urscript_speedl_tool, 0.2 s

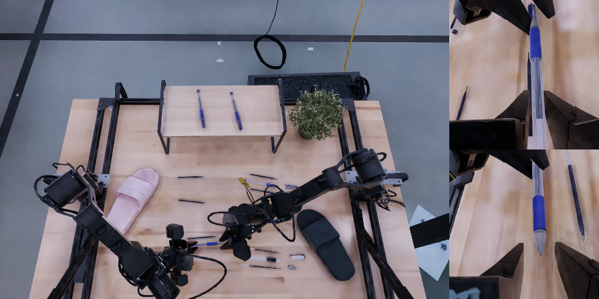R 4 1011 129, -68 62 -40, -7 48 87, 23. L -86 1005 121, 65 64 41, 8 47 -88, 9. Camera 1051, 1 91 41, 100 -1 0

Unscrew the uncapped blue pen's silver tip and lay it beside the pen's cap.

speedl(in_tool([0.006, 0.001, 0.010, 0.00, 0.00, 0.00]), a=5) # right
rq_move(178) # right
speedl(in_tool([0.000, 0.000, 0.000, 0.00, 0.00, 0.00]), a=5) # left
rq_move(255) # left
